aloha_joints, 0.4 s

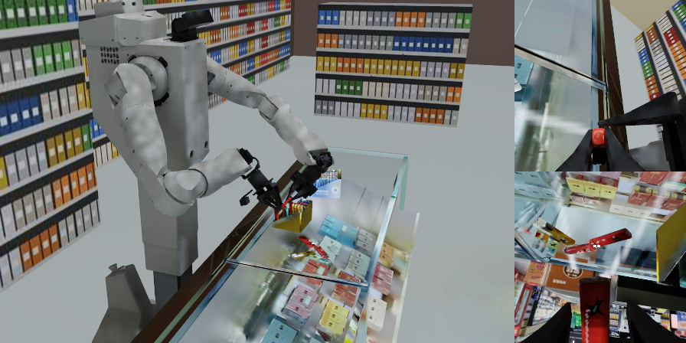R joints -47 -37 90 120 87 11 86, 446 -12 134, 68 -4 -73, -11 98 -16, 44. L joints 50 43 -75 -89 61 33 56, 484 -6 163, -34 -85 -40, -79 2 62, 10. Camera 962 -1655 891, -32 88 -34, 94 34 0
[0.867, 0.749, -1.317, -1.556, 1.060, 0.580, 0.984, 0.11, -0.825, -0.646, 1.565, 2.100, 1.519, 0.199, 1.498, 0.49]

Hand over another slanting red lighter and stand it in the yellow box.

[0.874, 0.783, -1.310, -1.591, 1.077, 0.600, 0.944, 0.00, -0.824, -0.646, 1.563, 2.134, 1.515, 0.197, 1.534, 0.50]
